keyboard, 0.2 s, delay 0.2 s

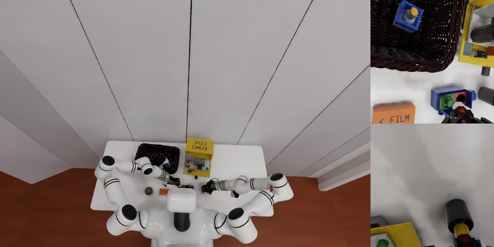R 145 1348 339, -49 85 16, -32 -1 -95, 12. L -34 1325 356, 49 87 -4, 87 -49 3, 12. Camera 1435, 1 85 52, 100 -1 0

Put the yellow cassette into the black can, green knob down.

R> f5 x12 L> x12
